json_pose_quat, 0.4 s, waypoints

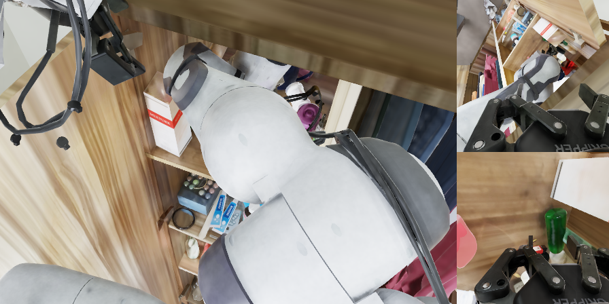R 528 187 69, 28 40 -87, 4 91 42, 58. L 282 220 468, 45 -18 -88, 82 47 32, 88. Camera -105 6 835, 56 13 -82, 22 -98 0
{"right": {"position": [0.528, 0.187, 0.069], "rotation": [0.136, 0.050, 0.966, 0.212], "gripper": 0.058}, "left": {"position": [0.282, 0.220, 0.468], "rotation": [0.243, 0.512, 0.822, 0.044], "gripper": 0.088}}

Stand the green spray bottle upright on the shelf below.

{"right": {"position": [0.535, 0.211, 0.055], "rotation": [0.099, -0.017, 0.975, 0.199]}}
